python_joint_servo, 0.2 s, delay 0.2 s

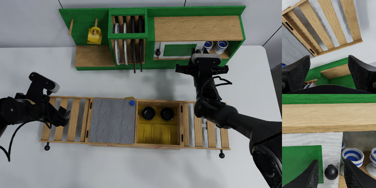R joints 20 115 -55 35 -49 -20, 514 -214 155, 97 -8 -23, -8 -100 0, 31. L joints -4 89 -56 -15 42 37, 340 247 161, 32 -19 -93, 51 86 0, 70. Camera 137 -3 799, 35 -1 -94, -5 -100 0
right.servo_j([0.350, 2.006, -0.960, 0.605, -0.851, -0.353])
right.gripper.move(0.031)
left.servo_j([-0.076, 1.553, -0.979, -0.267, 0.733, 0.638])
left.gripper.move(0.070)

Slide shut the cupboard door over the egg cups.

right.servo_j([0.119, 1.979, -0.874, 0.296, -0.830, -0.172])
right.gripper.move(0.030)
